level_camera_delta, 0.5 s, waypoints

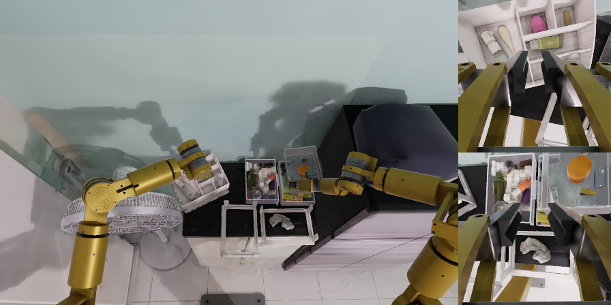R 279 1040 449, -16 90 41, 99 15 5, 34. L -116 1081 506, -1 98 22, 96 -5 27, 17. Camera 1273, 1 87 50, 100 -1 0

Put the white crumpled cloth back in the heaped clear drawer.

R501501499500499500501 L480425482510521504499
